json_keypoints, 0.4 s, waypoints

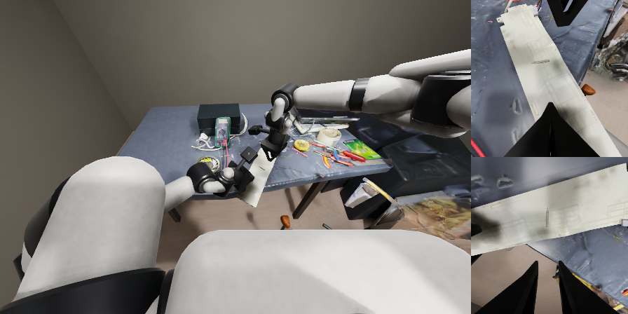R 473 -84 112, 0 0 -100, 77 -64 0, 23. L 415 3 69, 50 -59 -63, -77 -64 -1, 0. Base. Camera 65 58 548, 68 0 -73, 0 -100 0
{"right": {"points": [472.4, -84.7, 232.0, 456.1, -70.8, 112.0, 489.0, -98.2, 111.9]}, "left": {"points": [355.6, 74.2, 145.1, 407.4, -3.5, 69.0, 422.8, 9.3, 69.2]}, "base": [0.0, 0.0, 0.000]}

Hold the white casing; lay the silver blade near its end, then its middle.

{"done": true}
